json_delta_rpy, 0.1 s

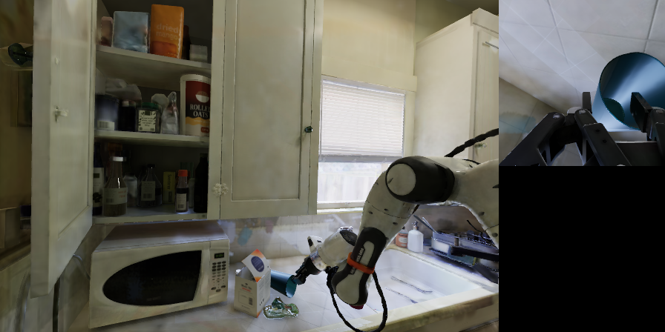R 684 -156 262, 69 -1 -72, -32 89 -32, 44. Camera 87 496 743, 84 -55 -1, -55 -84 3

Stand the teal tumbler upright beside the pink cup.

{"arm": {"position": {"x": 1.6, "y": 0.0, "z": -1.8}, "rotation": {"roll": -0.1, "pitch": 0.0, "yaw": -0.1}, "grip": 0.51}}
